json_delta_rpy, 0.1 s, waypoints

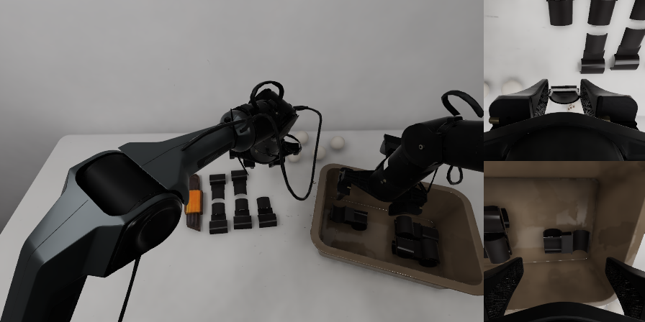R 321 -216 109, 20 4 -98, 30 95 10, 99. L 434 -7 106, 36 3 -93, -7 100 0, 36. Camera 17 31 586, 66 1 -75, 0 -100 -2

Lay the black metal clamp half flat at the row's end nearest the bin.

{"right": {"position": {"x": 0.6, "y": 0.2, "z": -0.1}, "rotation": {"roll": -0.1, "pitch": 0.2, "yaw": 0.2}, "grip": 1.00}, "left": {"position": {"x": 4.3, "y": -2.8, "z": -16.7}, "rotation": {"roll": -0.6, "pitch": -1.0, "yaw": 0.1}, "grip": 0.25}}
